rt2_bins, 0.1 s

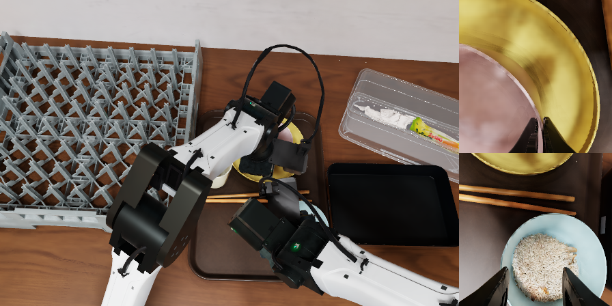R 251 -49 106, 55 -11 -83, 13 -97 21, 36. L 404 -3 52, 17 -16 -97, -97 14 -19, 3. Camera 15 54 846, 46 2 -89, 7 -100 1

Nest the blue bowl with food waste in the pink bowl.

0 127 129 128 128 128 129 158 128 128 128 128 128 128 255
